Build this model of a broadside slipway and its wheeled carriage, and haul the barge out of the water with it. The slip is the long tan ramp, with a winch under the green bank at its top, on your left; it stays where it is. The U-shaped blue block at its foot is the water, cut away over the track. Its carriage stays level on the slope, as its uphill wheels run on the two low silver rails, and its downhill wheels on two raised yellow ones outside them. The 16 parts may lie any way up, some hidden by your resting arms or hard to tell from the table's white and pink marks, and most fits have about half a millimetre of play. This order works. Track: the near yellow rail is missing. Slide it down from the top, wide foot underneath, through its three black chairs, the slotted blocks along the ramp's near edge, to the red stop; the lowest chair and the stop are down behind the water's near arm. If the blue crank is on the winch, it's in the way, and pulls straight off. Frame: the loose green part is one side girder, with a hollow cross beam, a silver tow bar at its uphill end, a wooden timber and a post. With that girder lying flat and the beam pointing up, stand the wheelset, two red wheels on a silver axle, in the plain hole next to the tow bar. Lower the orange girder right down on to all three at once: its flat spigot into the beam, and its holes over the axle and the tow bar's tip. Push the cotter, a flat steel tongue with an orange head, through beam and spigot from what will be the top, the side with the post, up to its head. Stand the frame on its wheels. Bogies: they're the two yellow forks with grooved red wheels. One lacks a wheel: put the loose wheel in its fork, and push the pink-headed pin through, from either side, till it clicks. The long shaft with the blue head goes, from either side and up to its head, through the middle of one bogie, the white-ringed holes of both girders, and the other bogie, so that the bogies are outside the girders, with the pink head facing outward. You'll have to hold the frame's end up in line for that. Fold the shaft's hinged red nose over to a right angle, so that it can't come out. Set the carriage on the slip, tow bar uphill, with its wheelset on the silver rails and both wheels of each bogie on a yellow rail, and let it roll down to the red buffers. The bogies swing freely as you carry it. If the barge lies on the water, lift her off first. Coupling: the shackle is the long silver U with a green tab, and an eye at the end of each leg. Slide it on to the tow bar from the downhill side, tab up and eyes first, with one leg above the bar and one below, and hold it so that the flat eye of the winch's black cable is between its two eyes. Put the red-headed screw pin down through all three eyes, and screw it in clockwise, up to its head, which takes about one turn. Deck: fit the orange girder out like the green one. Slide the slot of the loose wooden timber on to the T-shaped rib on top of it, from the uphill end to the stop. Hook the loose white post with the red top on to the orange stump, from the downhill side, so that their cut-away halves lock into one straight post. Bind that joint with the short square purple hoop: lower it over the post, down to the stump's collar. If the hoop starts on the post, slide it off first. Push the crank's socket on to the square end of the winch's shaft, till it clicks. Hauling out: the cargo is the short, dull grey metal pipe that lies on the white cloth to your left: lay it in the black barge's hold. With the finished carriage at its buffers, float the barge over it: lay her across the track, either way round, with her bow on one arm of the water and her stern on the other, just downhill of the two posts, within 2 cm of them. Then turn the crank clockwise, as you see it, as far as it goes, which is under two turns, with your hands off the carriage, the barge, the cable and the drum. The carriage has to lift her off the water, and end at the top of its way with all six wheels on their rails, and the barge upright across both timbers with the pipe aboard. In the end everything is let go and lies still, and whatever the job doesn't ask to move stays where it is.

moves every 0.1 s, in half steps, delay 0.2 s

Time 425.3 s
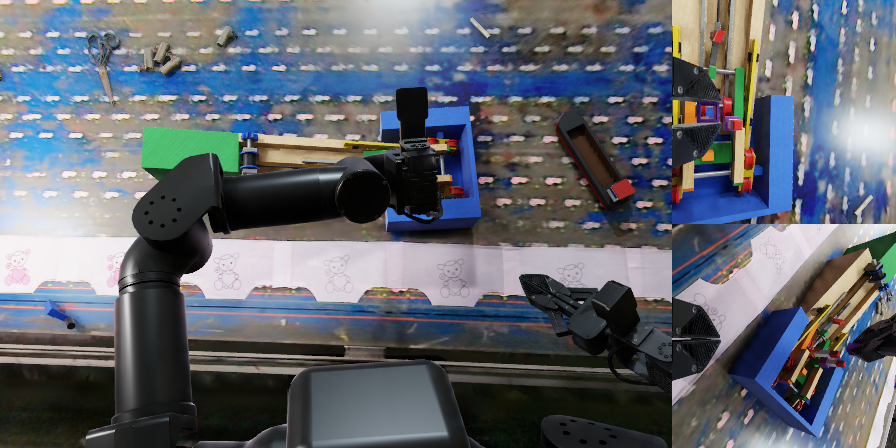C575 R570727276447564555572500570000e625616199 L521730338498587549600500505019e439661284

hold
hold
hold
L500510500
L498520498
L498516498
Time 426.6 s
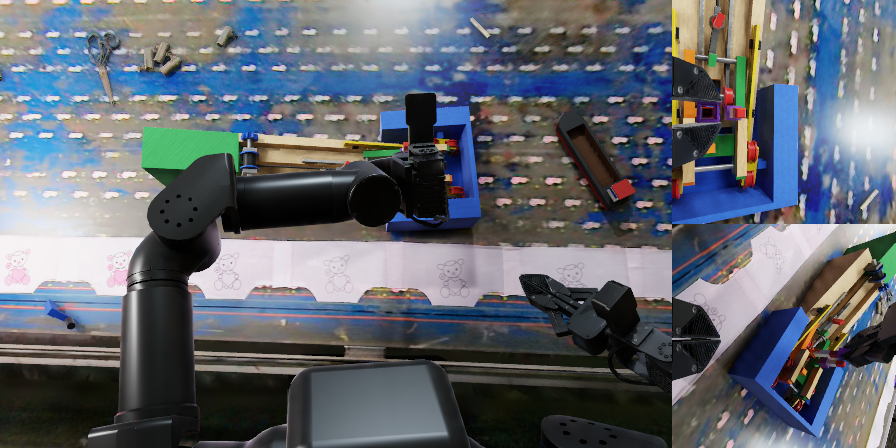C575 R570727276447564555572500570000e625616199 L522733338498587549600501504019e442660284

L500506500e502482504
L498502502
hold
hold
hold
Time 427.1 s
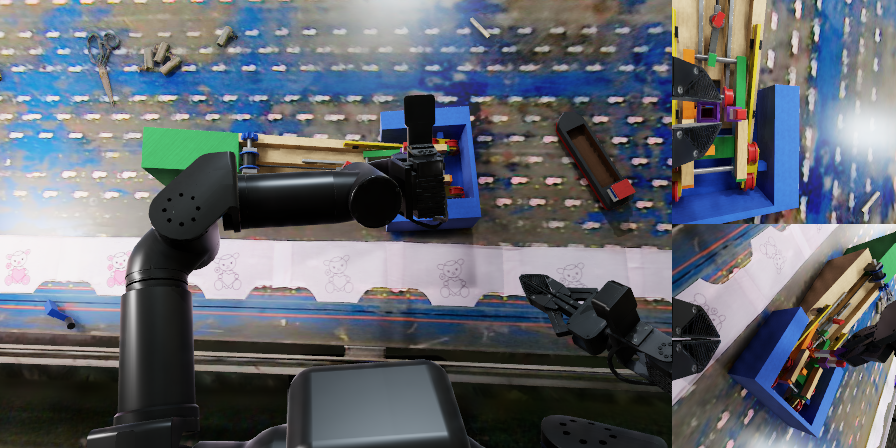C575 R570727276447564555572500570000e625616199 L522734338497587549600501504019e443659284

hold
L502508498
L502516498
L500522500
L498522500
L498522500
L498522500498502500490
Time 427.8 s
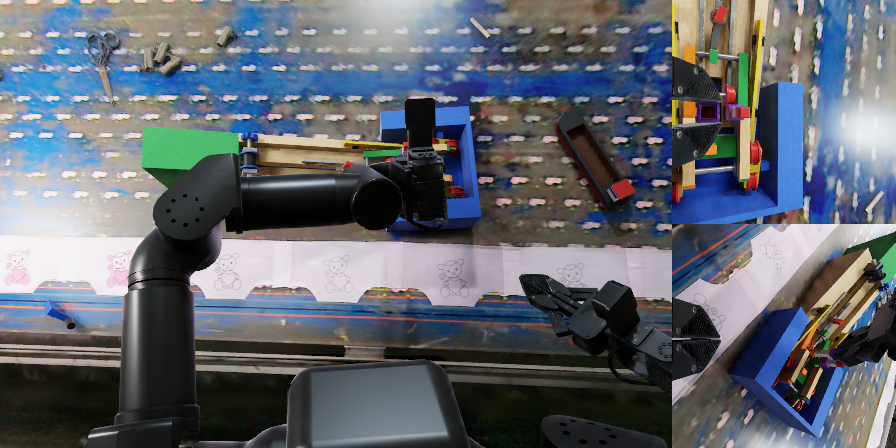C575 R570727276447564555572500570000e625616199 L522737338498587549600500504019e443660284

L498522500
L498520500
L498522500
L500522500
L498514500
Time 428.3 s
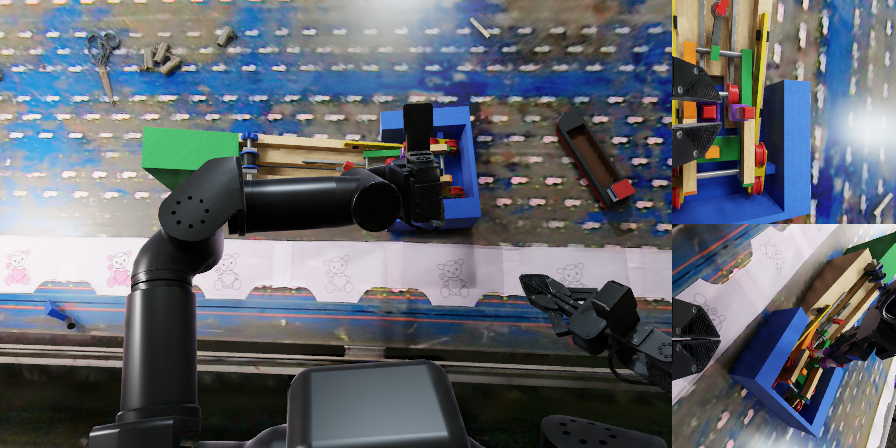C575 R570727276447564555572500570000e625616199 L523742338498587549600500503019e444662284

L498506500
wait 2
L498502504
L498504504
L498506504
L498508500
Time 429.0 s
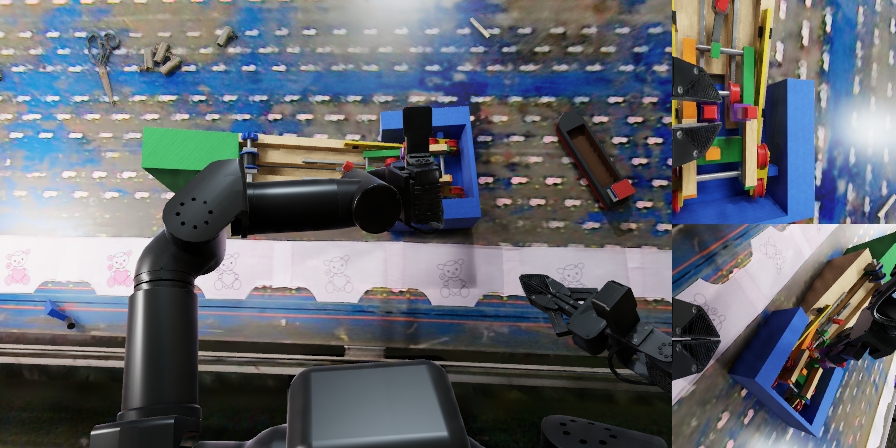C575 R570727276447564555572500570000e625616199 L522744338498587549600500503019e444664283

L498510500
L498510500
L498510500
L500500500
L500500500
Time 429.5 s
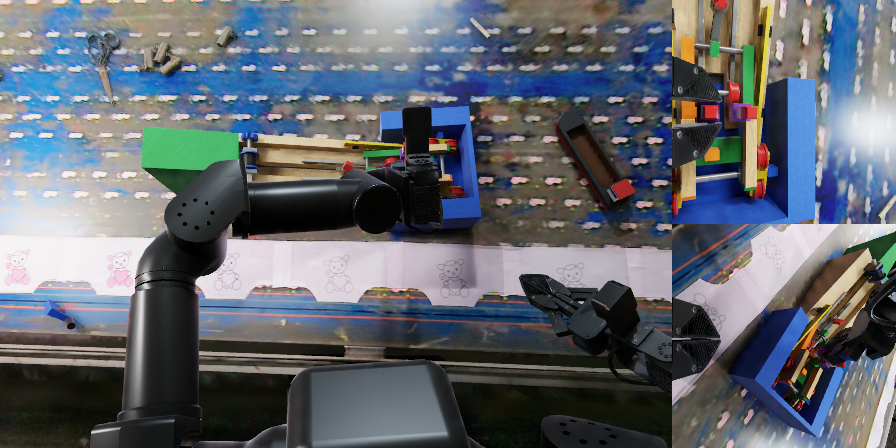C575 R570727276447564555572500570000e625616199 L523745339499587549600500503019e444664283

hold
hold
L498498498
L498496496
L498498496
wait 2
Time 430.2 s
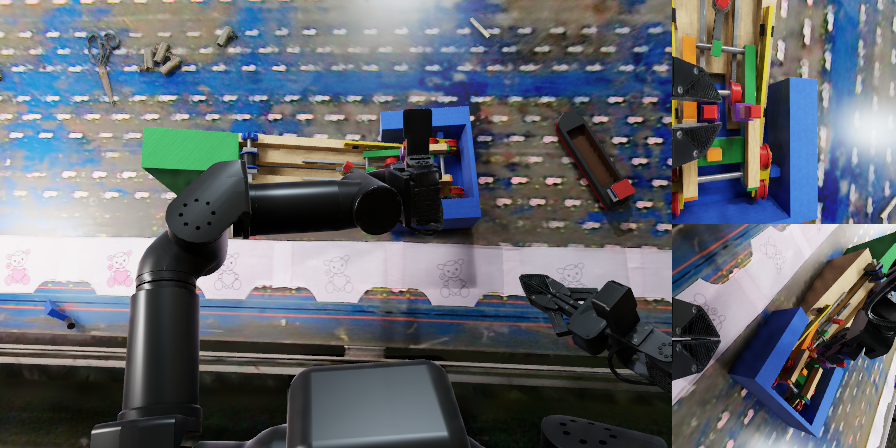C575 R570727276447564555572500570000e625616199 L523745338498587549600500503019e445664283

hold
L500502500
L500504500
L500508500
L500510500
L500508500
L500508500
L500508500
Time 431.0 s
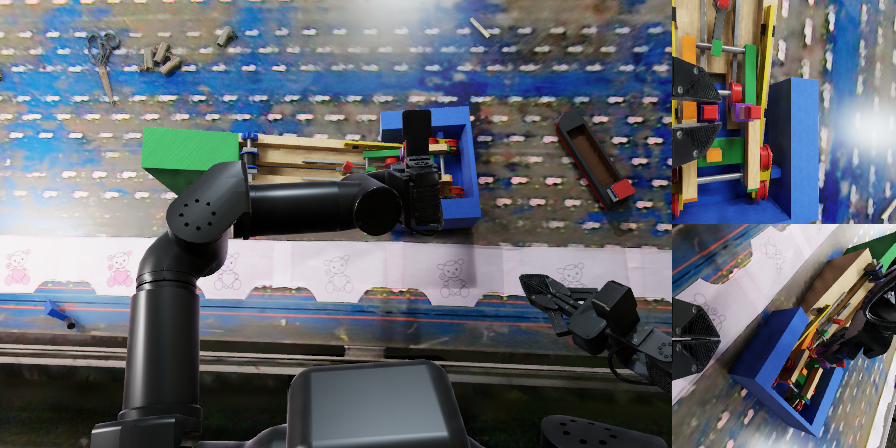C575 R570727276447564555572500570000e625616199 L522746338498587549600500503019e445665283

L500510500
L500510500
L500508500
L500508500
L500510500
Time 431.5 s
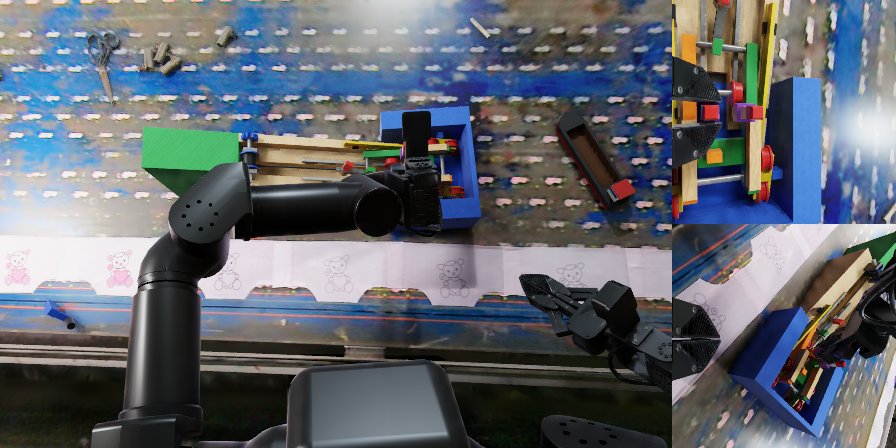C575 R570727276447564555572500570000e625616199 L522748338498587549600500503019e445666283

L500510500
L500510500
L500508500
L498506500
L498504500
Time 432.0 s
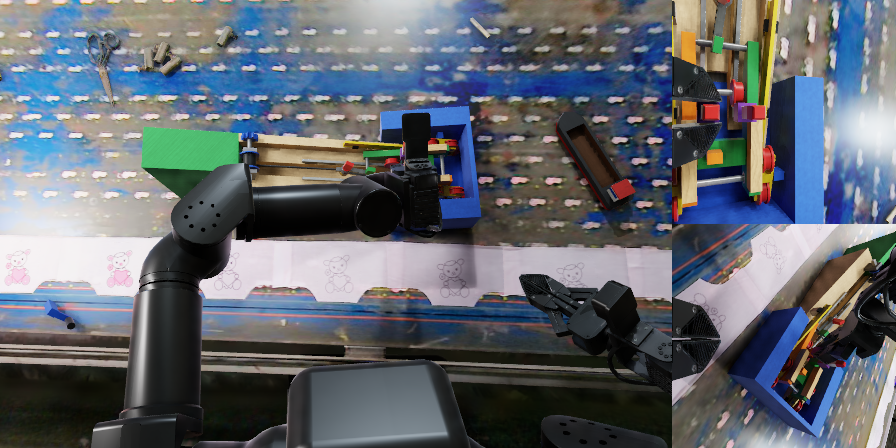C575 R570727276447564555572500570000e625616199 L522749338498587549600500503019e445666283

L500502500
hold
L500502500500500500524
L500502500500500500524
L500502500500500500519
L500502500500500500507
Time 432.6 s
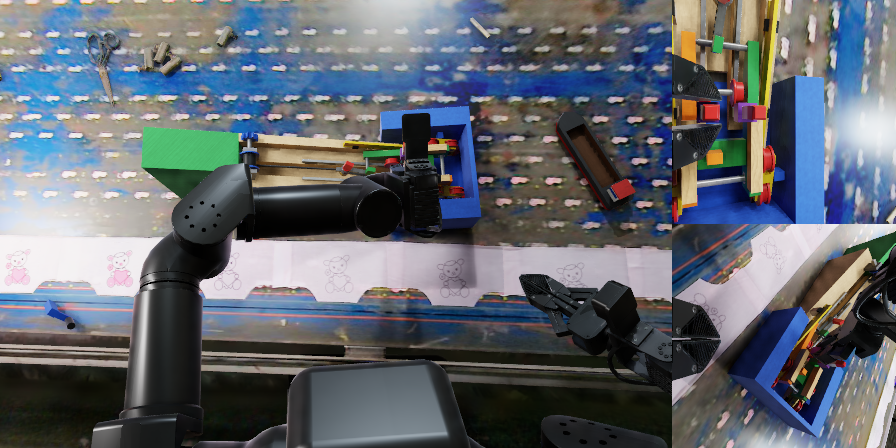C575 R570727276447564555572500570000e625616199 L522749338498587549600500503034e445666283

hold
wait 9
L499472484
L500442468
L503424462
L502422464
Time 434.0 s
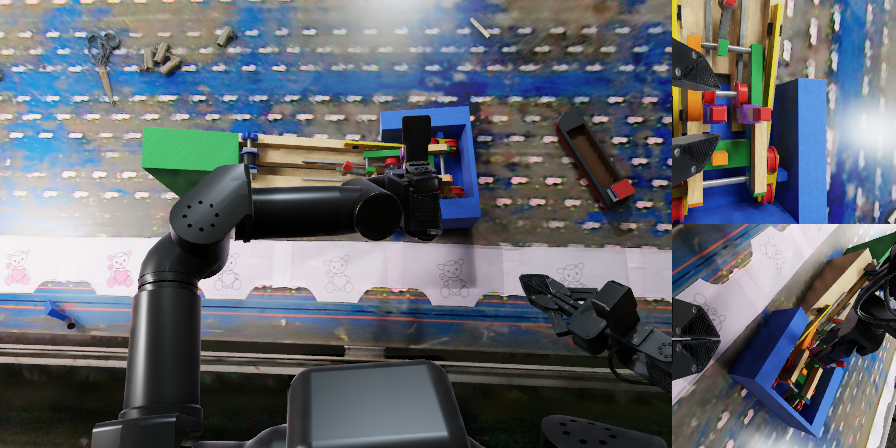C575 R570727276447564555572500570000e625616199 L522745334498588548600501503041e444665283

L502440472
L503454482
L471470484506504494512
L443476484511508489512
L397486479515512485520e359480474
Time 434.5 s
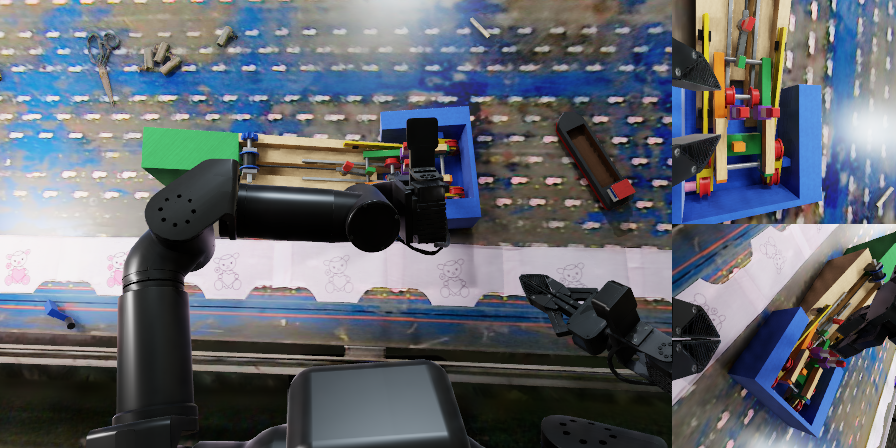C575 R570727276447564555572500570000e625616199 L522732328501586551600498501043e434660282

L373484475519516483515e329482448
L356488472521516483521
L356492468521516483515
L352500464519516485524
L352502466519514485518
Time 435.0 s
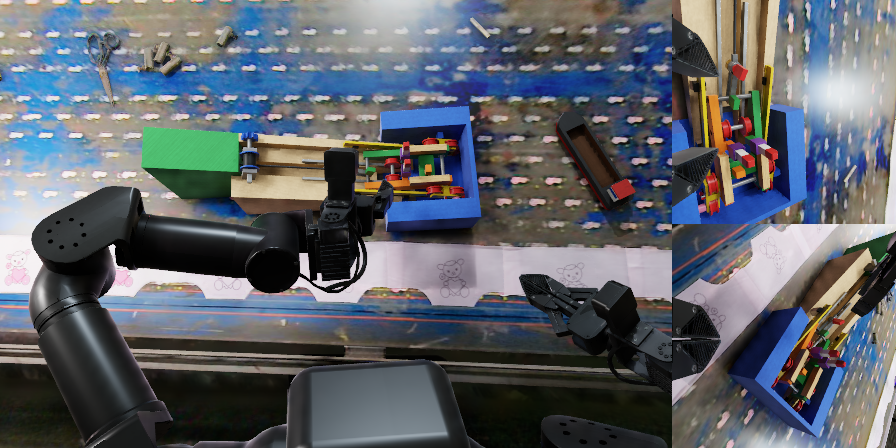C575 R570727276447564555572500570000e625616199 L495727322524573564597484483071e400658266

L350506468519514489520e373496303
L348510468519516493513e404490293
L346518469510516501507
L346522467503518510500
L347516476495514520500
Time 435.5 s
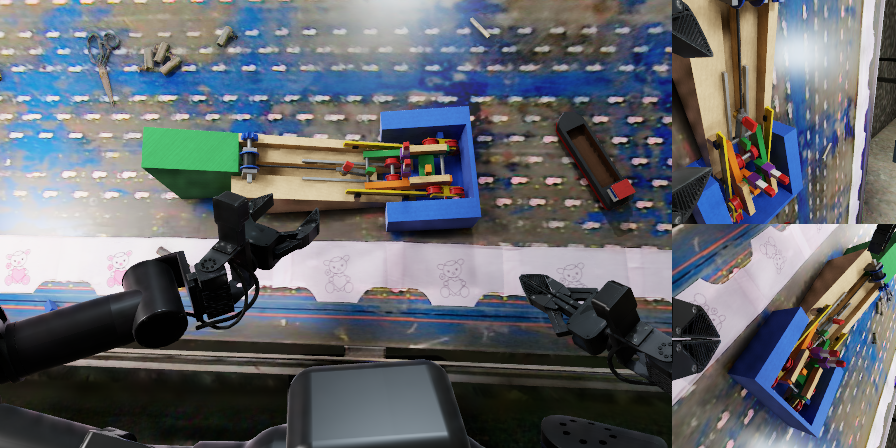C575 R570727276447564555572500570000e625616199 L463728312545559567589479459096e372655227

L347516480486508525500
L359512484484506525500
L361518482482504527500
L367530481480502527500e501474486
L371538481478502525500e500476504
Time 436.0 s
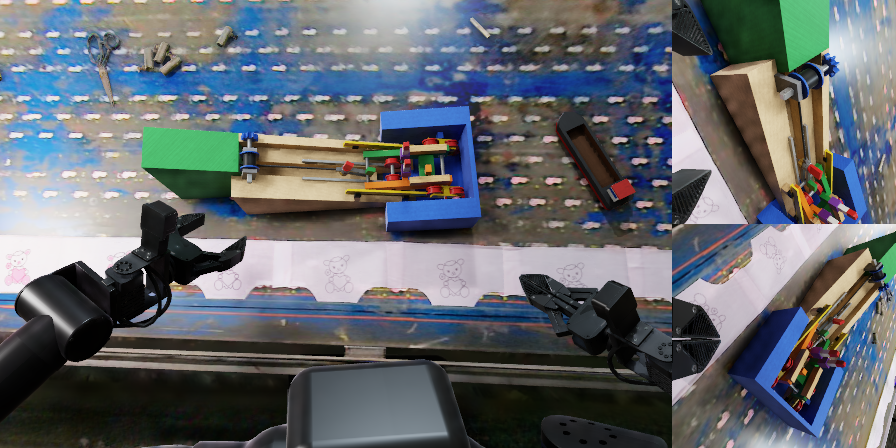C575 R570727276447564555572500570000e625616199 L429736304539576552586490450097e368649204

L378564470474504524500
L386572472474504524500
L405586478472502522500
L419598482472502522500
L449586484477504516500
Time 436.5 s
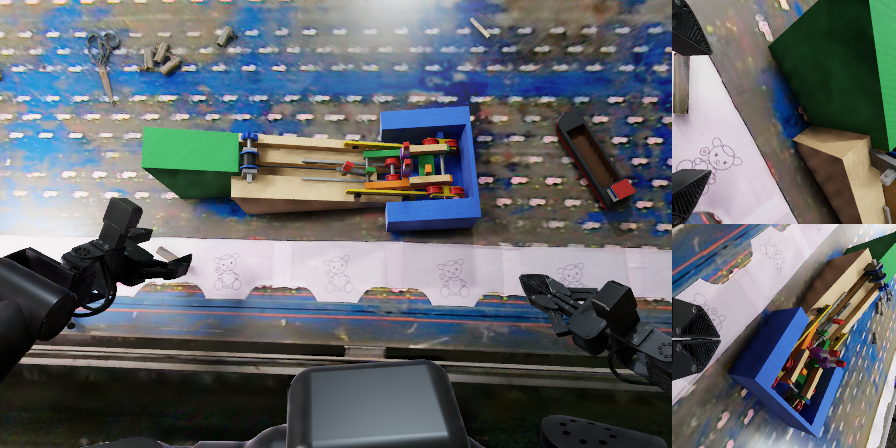C575 R570727276447564555572500570000e625616199 L398751298522592533586498449097e368648207

L471568486483502511500
L488534495492502505500
L496512498
hold
hold
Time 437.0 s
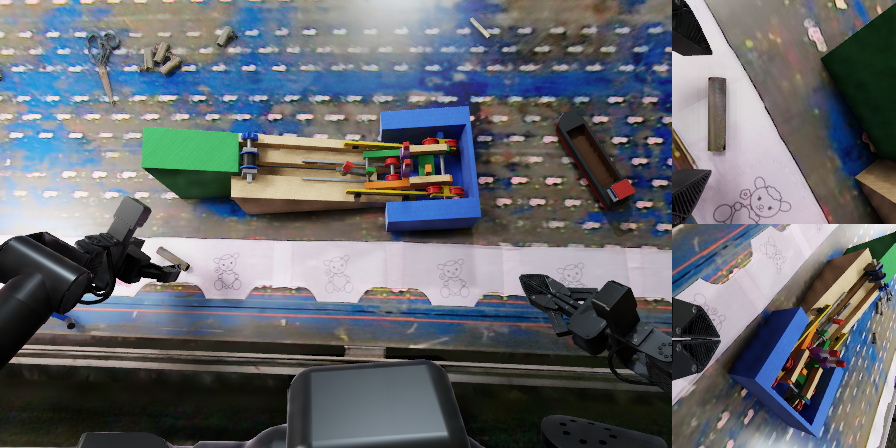C575 R570727276447564555572500570000e625615199 L391765296514597521585499447097e369652217

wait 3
R517482515500500500515
R536464531500500500515
R568452561502502496528
R585448578502504496521
R596460589500508496529
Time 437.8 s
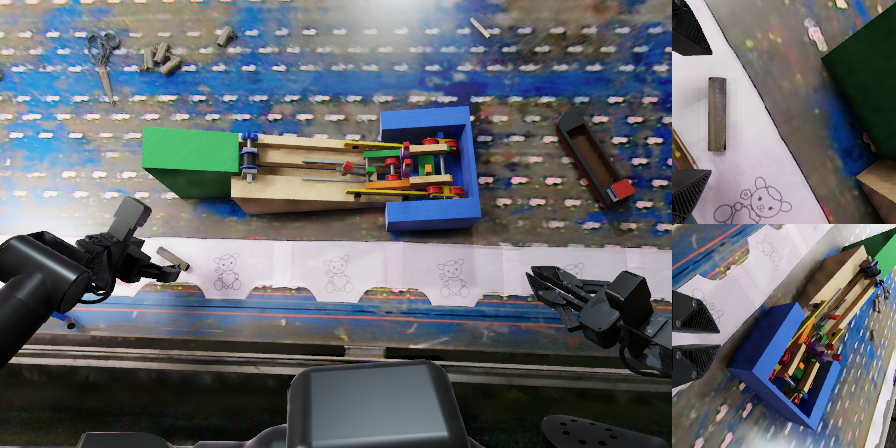C575 R577722282446565554572502569016e625614199 L391765296514597521585499447097e369652218

R600474589500510496520
R598492591500510496530
R598504591498512496522
R594522589498512498528
R592532586500512500519
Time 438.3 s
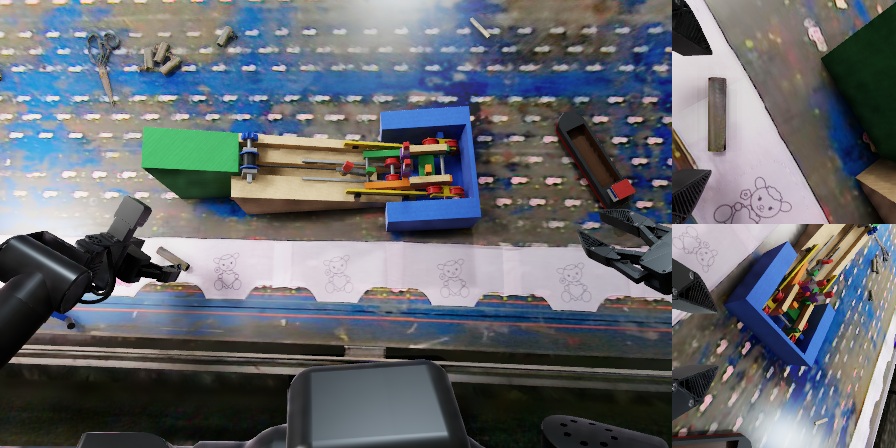C575 R602717303454567558578501562057e626619202 L391765296514597521585499447097e369652218

R587554580498512500512
R583566578498512498505
R571582569498514500500
R564592564498514500500
R551608552498514500500
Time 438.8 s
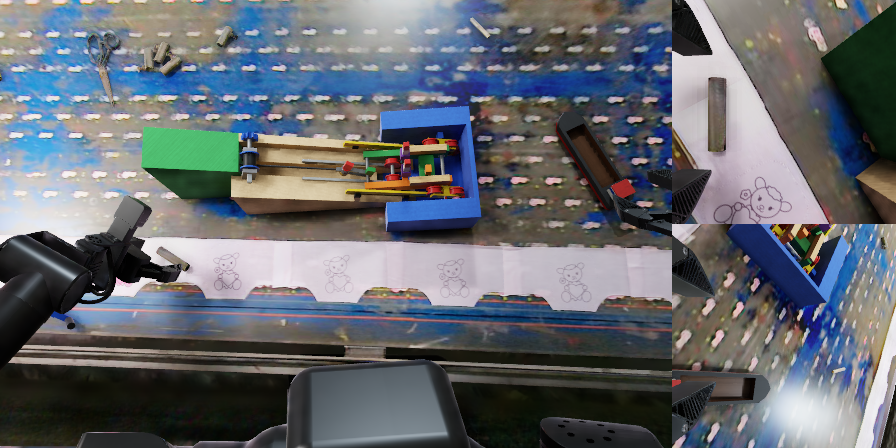C575 R625731323462569561585500553075e631641212 L391765296514597521585499447097e369652218

R541612549500514502500
R528608534500512502500
R518602527500512502500
R511576517500508500500e468578522
R501554512500506502500e475558514
